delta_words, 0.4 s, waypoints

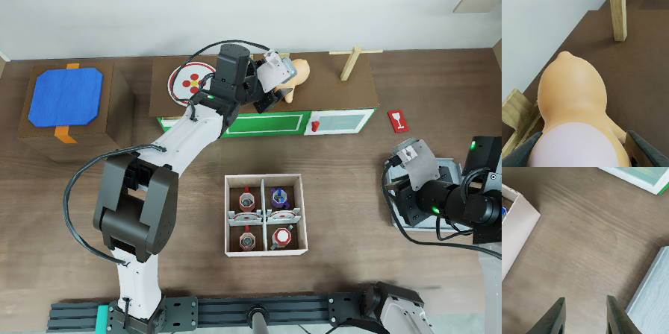R 277 561 169, -25 86 44, 88 1 48, 22. L 77 608 449, 73 43 53, 48 23 -85, 51. Camera 791, 0 94 35, 100 0 0

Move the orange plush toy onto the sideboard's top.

R right 0 tipaway 0 open 1 L left 1 down 5 near 4 cw 1 close 7
